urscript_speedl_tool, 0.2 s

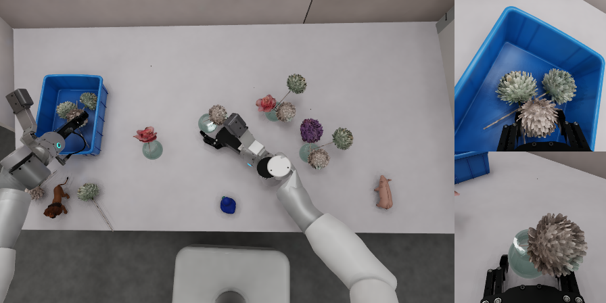R -48 872 306, -72 34 61, 64 0 77, 60. L -438 849 321, 1 72 69, 87 -35 36, 47. Camera 895, 0 97 25, 100 0 0

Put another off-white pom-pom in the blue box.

speedl(in_tool([0.000, 0.000, 0.000, 0.00, 0.00, 0.00]), a=5) # right
rq_move(90) # right
speedl(in_tool([0.001, 0.001, -0.001, 0.00, 0.00, 0.00]), a=5) # left
rq_move(190) # left
